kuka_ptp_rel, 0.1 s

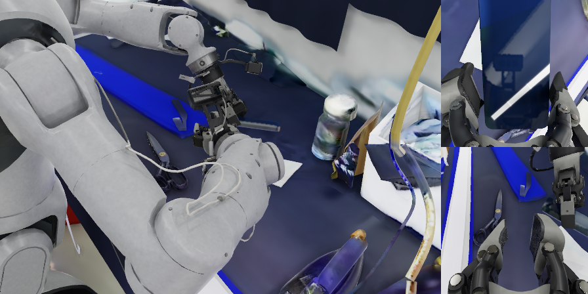R joints -72 -18 53 -110 -48 -38 -9, 356 -140 194, 28 92 -27, 96 -27 8, 30. L joints 23 -79 -19 -64 4 0 -50, 486 -101 122, 11 -67 -73, -62 -63 48, 86. Camera -190 -849 865, 50 60 -63, 77 -63 1

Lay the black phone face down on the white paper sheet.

R: PTP_REL {A1 -0.14, A2 0.35, A3 -0.07, A4 -0.25, A5 0.16, A6 0.36, A7 0.00}
R: GRIP(23.7)
L: PTP_REL {A1 -0.60, A2 -1.71, A3 1.86, A4 1.25, A5 2.89, A6 0.00, A7 1.58}
L: GRIP(45.8)
